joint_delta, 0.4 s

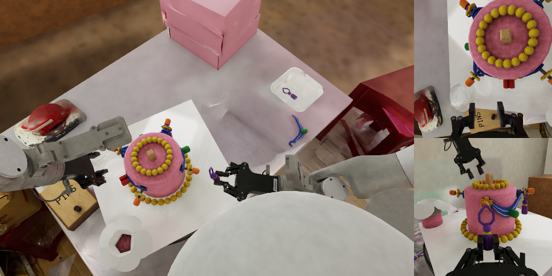R joints 63 82 -130 -130 31 -47 -19, 259 -78 259, 57 82 8, 82 -57 -1, 14. L joints -119 61 102 -116 -39 48 -62, 387 152 343, 25 -31 -92, -97 -1 -25, 33. Camera 108 37 897, 37 -19 -91, -47 -89 0

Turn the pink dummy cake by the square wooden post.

R436480562499479501479486 L439386541574544285390501
